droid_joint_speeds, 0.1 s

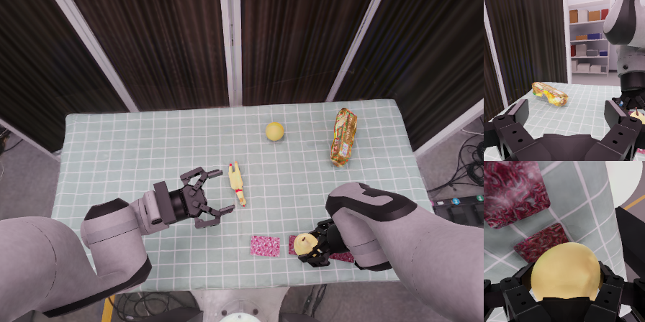R joints -2 6 -1 -160 58 138 16, 304 -180 35, -12 57 -81, -87 34 37, 65. L joints -10 0 13 -161 -108 101 121, 410 48 212, 39 -92 -8, -92 -39 -8, 85. Camera 198 -12 915, 38 3 -92, 5 -100 -1

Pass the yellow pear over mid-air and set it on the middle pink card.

[0.01, 0.01, -0.01, 0.01, 0.02, 0.00, -0.01, 0.70, 0.03, -0.01, 0.03, -0.05, 0.01, -0.03, 0.02, 0.00]
